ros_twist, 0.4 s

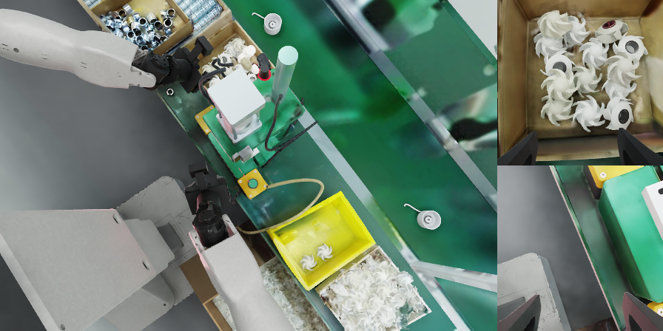R 336 35 132, 20 53 -82, 93 -36 0, 61. L 507 304 131, 57 1 -82, 3 -100 1, 60. Camera 397 -85 1117, 6 9 -99, 82 -58 -1

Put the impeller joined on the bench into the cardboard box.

right_twist: {linear: {x: 0.000, y: 0.000, z: 0.000}, angular: {x: 0.00, y: 0.00, z: 0.00}}
right_gripper: {position: 0.062}
left_twist: {linear: {x: -0.030, y: -0.016, z: 0.011}, angular: {x: -0.01, y: -0.02, z: -0.02}}
left_gripper: {position: 0.061}
